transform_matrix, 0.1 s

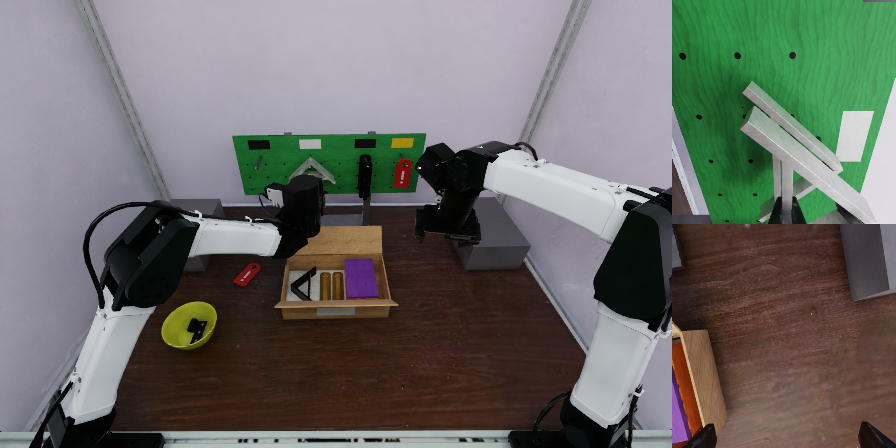R 362 -237 186, 30 -6 -95, -17 -98 1, 84. L 530 62 245, 100 1 1, -1 0 100, 4. Camera -162 2 664, 77 0 -63, 0 -100 0
right matrix: 0.938 -0.172 0.300 0.362 -0.161 -0.985 -0.061 -0.237 0.306 0.009 -0.952 0.186; gripper: 0.084
left matrix: -0.006 -0.007 1.000 0.530 1.000 -0.004 0.006 0.062 0.004 1.000 0.007 0.245; gripper: 0.004

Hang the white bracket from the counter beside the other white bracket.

right matrix: 0.938 -0.173 0.302 0.362 -0.162 -0.985 -0.060 -0.237 0.307 0.007 -0.952 0.186; gripper: 0.083
left matrix: 0.010 0.001 1.000 0.534 1.000 0.002 -0.010 0.061 -0.002 1.000 -0.001 0.243; gripper: 0.000
